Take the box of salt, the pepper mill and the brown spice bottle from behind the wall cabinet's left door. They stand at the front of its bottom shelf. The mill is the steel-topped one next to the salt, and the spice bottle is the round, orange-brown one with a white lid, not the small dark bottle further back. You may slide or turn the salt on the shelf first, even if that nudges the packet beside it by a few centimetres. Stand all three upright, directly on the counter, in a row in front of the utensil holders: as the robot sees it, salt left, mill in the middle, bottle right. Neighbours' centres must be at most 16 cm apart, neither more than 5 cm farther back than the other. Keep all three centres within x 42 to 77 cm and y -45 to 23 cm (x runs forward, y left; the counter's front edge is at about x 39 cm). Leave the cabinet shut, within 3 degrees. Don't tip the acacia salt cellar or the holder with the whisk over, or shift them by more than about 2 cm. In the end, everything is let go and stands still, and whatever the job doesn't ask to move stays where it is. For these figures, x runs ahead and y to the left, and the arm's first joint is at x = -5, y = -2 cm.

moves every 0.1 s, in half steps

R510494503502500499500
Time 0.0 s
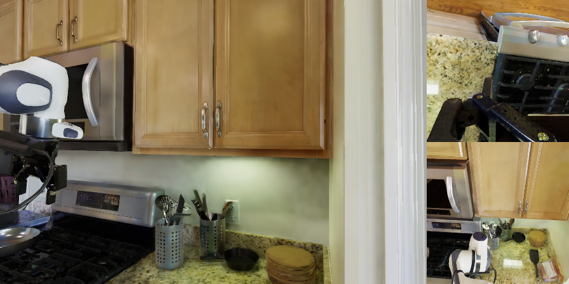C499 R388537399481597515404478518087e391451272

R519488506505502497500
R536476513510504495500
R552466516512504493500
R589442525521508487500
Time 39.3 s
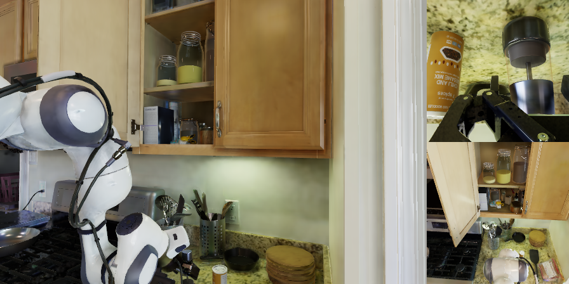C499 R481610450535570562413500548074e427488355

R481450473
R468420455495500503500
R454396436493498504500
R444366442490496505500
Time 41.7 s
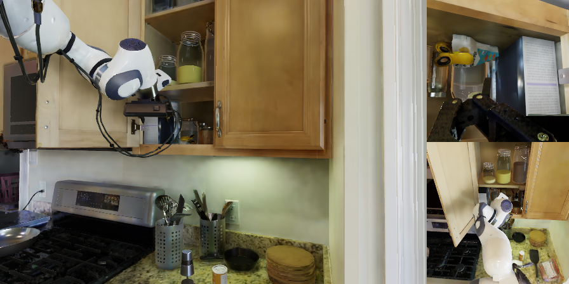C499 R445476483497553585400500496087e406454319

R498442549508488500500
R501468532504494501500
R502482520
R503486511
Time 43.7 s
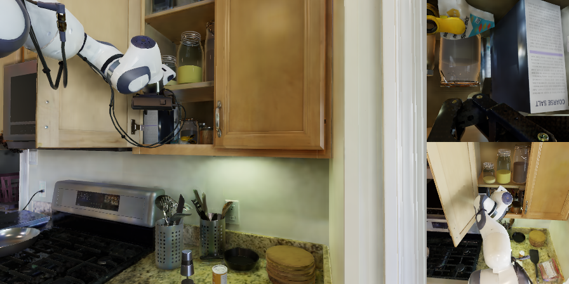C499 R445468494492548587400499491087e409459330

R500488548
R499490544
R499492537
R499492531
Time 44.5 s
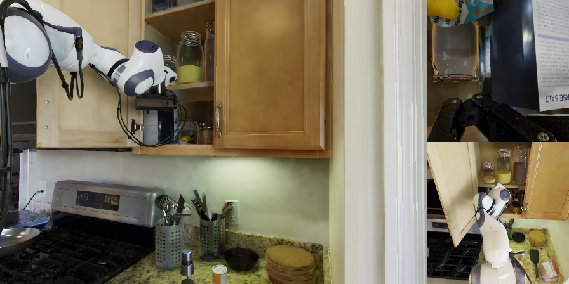C499 R444466502491547588400498491087e411465338

R499500525
R497500522
R499500516
R500500513
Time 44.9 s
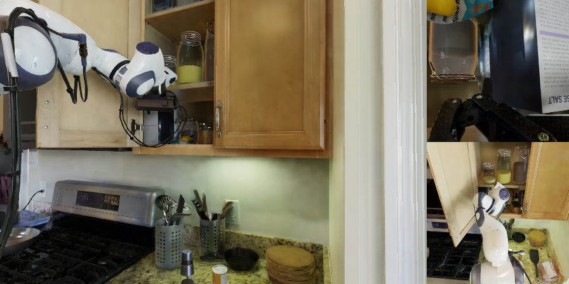C499 R444466505491547588400498491087e411466341

R500500506
R501500504
R501500504
R501500504
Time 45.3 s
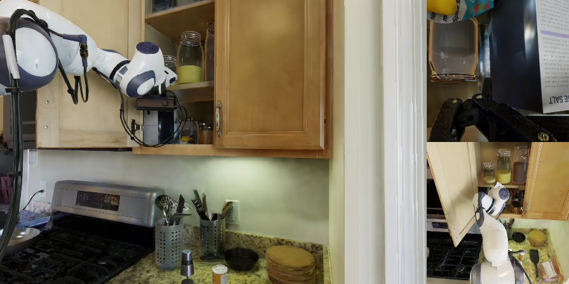C499 R444466505492547588400499491087e411467341

R501500504
R501500504
hold
hold
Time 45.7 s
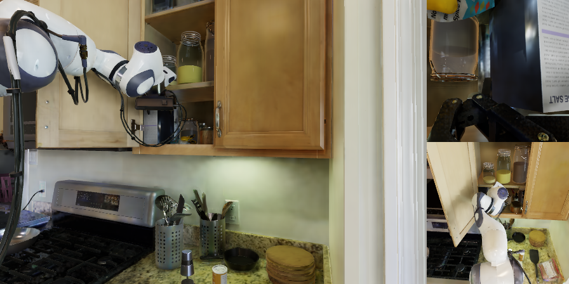C499 R444466506493548588400500492087e411467342

hold
R513502500
R524502497
R535502496
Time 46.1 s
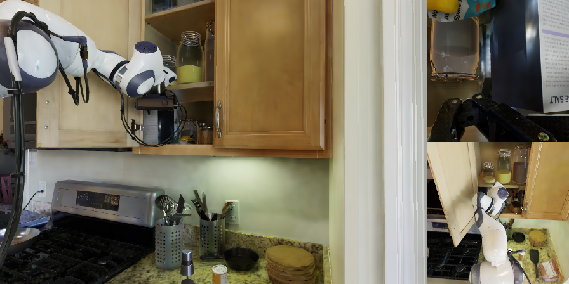C499 R444466506493548588400500492087e411468342

R543502494
R547500495
R547500495
R545500497
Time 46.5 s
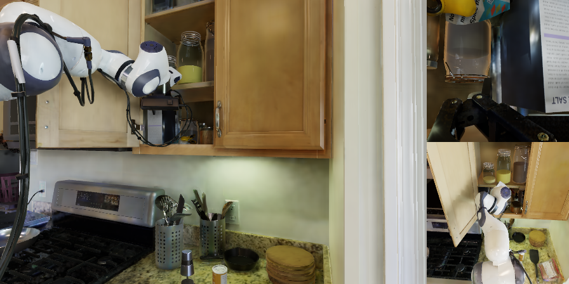C499 R450466505495549587400500494087e413468343

R542498498
R527496500504494499500
R525496501506494500500
R520496502506494502500
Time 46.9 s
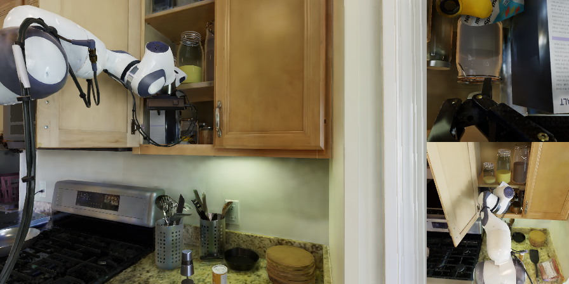C499 R455467505496549587400500495087e415470344

R519496499504494501500
R515494500504494501500
R513494500504494501500
R515494500504494501500
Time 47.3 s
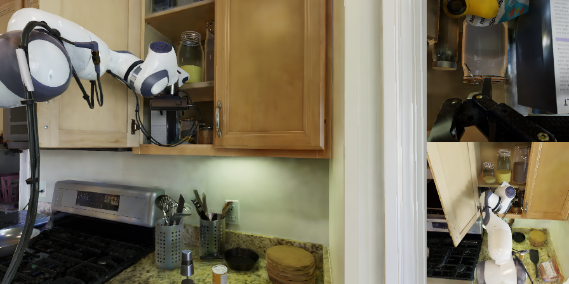C499 R458467505496549587400501495087e416471345

R517494499504494501500
R515494500504494501500
R509494498506494502500
R502494501506492502500
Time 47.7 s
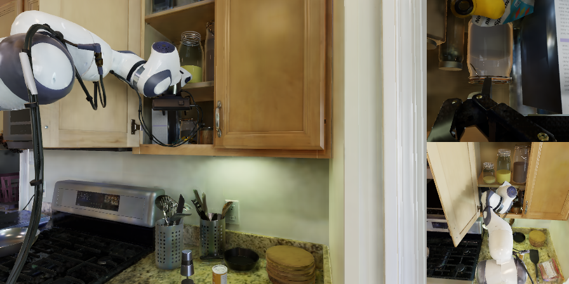C499 R460467505496549587400501495087e417472345

R498494499506492502500
R498492499504494501500
R498492499504494501500
R496492499504494501500
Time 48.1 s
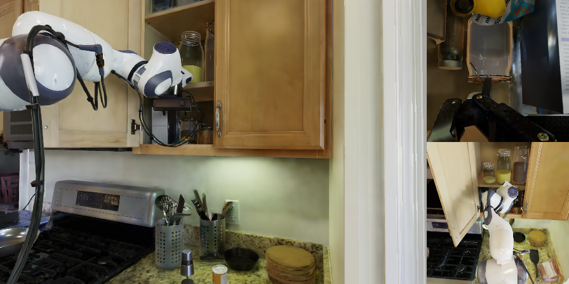C499 R461467505495548588400500494087e418472345

R496494499
R496496499
R496500499
R496502499
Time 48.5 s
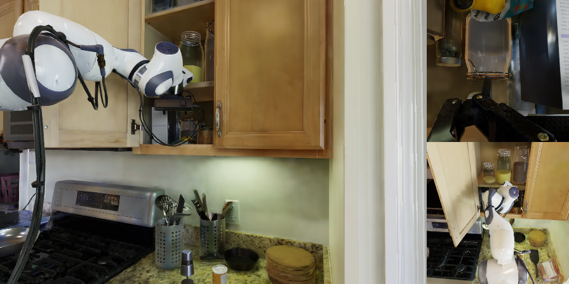C499 R460466505493547588400500492087e418472345

R496502499
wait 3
R488508484
R476516470
R455524470502500501500
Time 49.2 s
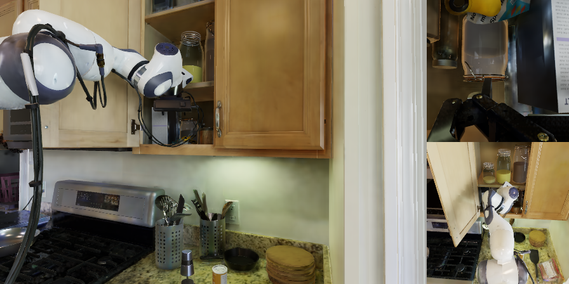C499 R459467505492547588400500491087e417471344

R438530471502500501500
R426534474502498499500
R421538476504498499500
R436534483
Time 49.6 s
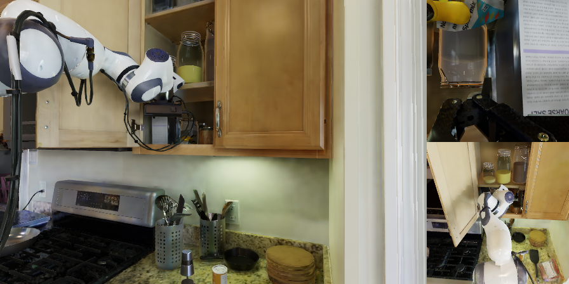C499 R448471505488544589401499487087e414467341

R453528490
R475518501
R490510512
R502504521
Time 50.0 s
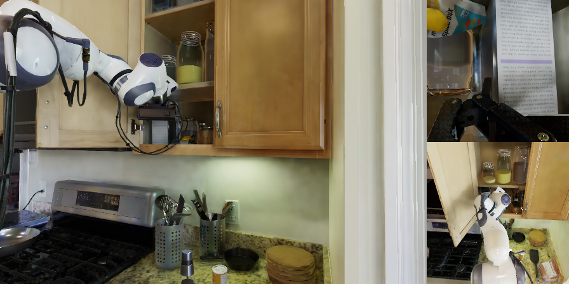C499 R443473506487544589401499486087e412466340

R507504533501504498500
R510502543
R513504548501502498500
R509502538
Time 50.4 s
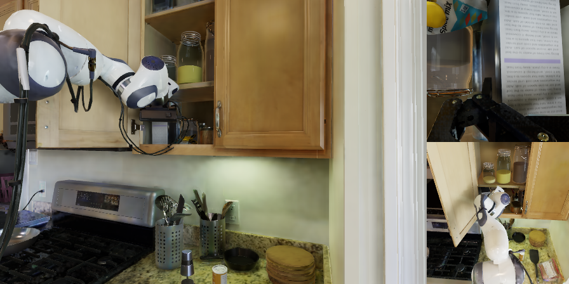C499 R443474510487543589401499486087e413470344

R508502528
R507500517
R505498510
R505498506
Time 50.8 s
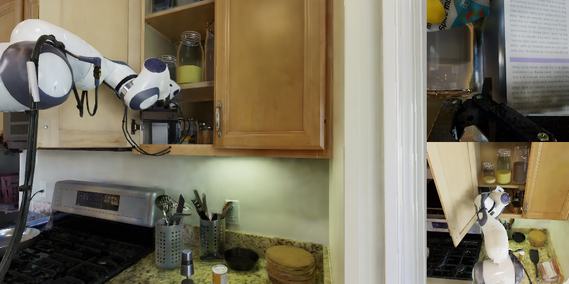C499 R444474512486543589401500485087e414472347

R503500503496504499460
R503502503496504499460
R501502502498502499460
R503504503500502500460
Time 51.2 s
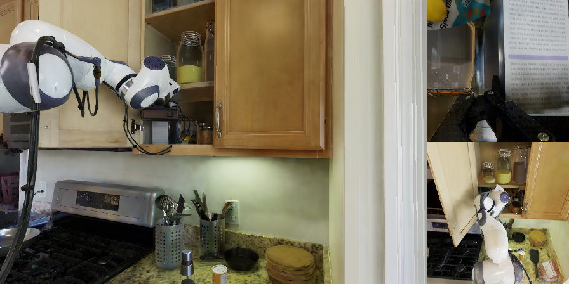C499 R444473512487544589401500486070e414473347

R501504502500502500460
R501504502500502500460
R501504502500502500460
R501504502
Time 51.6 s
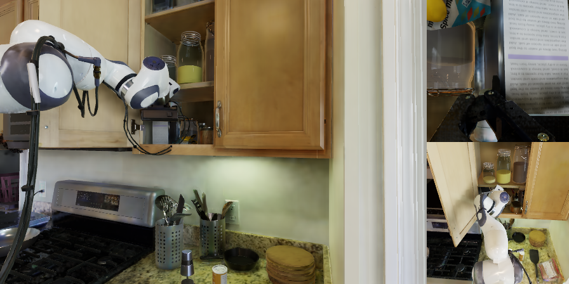C499 R444473512488544589401500487070e414473347

R501504502
R501504502
R501504502
R501494498
R502482494
R503472490
R502460486
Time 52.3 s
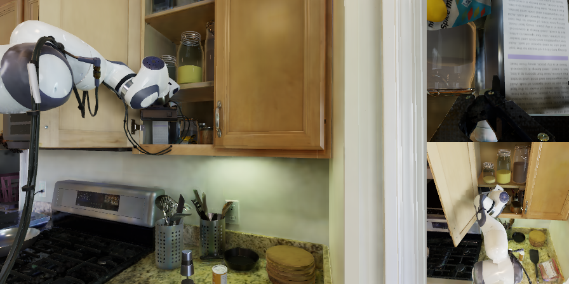C499 R444473512489545589401500487070e414473348

R502462486
R502462486
R500462487
R500462487
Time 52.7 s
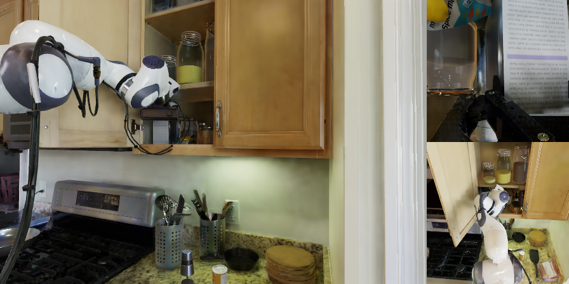C499 R445473512489545589401500488069e414473348

R500462487
R497464489
R495466490
R494470492
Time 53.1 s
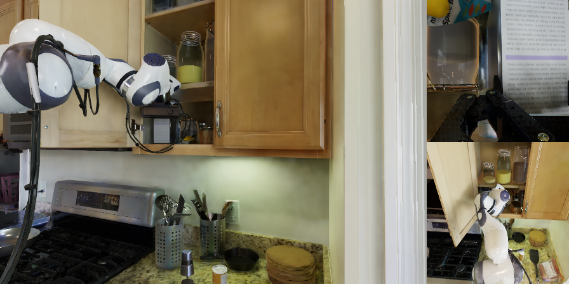C499 R446471511489545589401499488068e414473347

R492476493
R491484495
R488492498
R487500500
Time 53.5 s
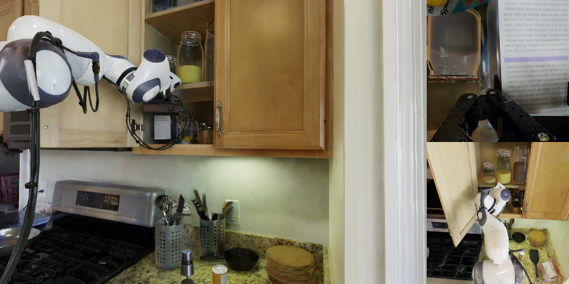C499 R446468511489544589401500488067e414472347

R487504500
R489504482500500500490
R489502461500504500490
R490502436500510500490
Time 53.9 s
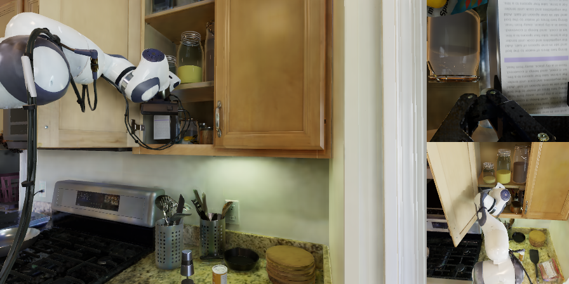C499 R446468509490544589401499489067e413470344

R492502414501514498490
R494502400501516498490
R499506393500518500490
R506512410498516499490
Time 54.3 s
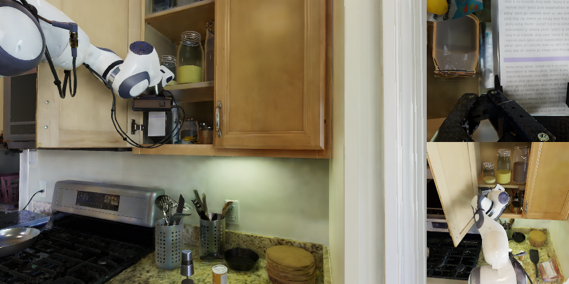C499 R443465499494543590400500493065e409461334

R514522419498516501490
R521528429498516501490
R527530445499514502490
R531536453499512502490
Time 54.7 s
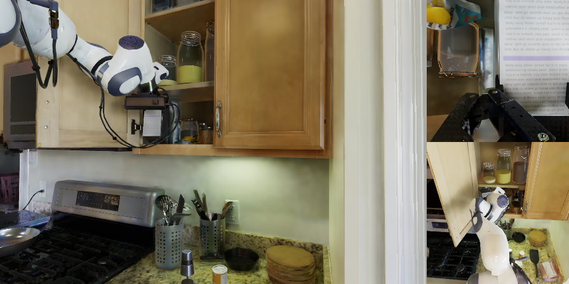C499 R441466492497544590400501496064e407457326

R531538459499512502490
R530538463499510502490
R528536469499508502490
R528536471499508502490
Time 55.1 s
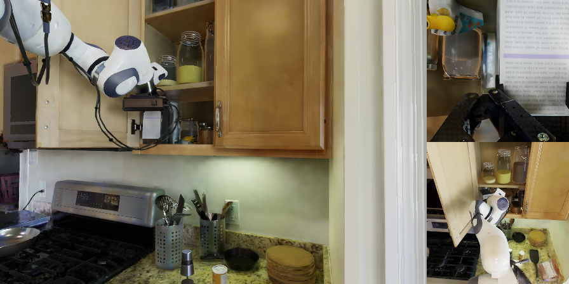C499 R441467489498544590400502497064e406455323

R527538473499508504490
R527540473499508504490
R527542473499508504490
R526540476499508504490
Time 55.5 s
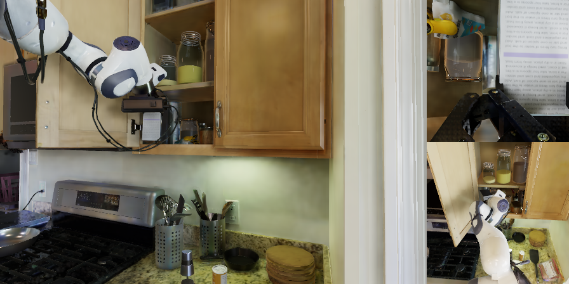C499 R442469487499544590400502498063e405454321

R525538480499506504490
R524534482499506504490
R525532487499506504490
R525532487498506506490
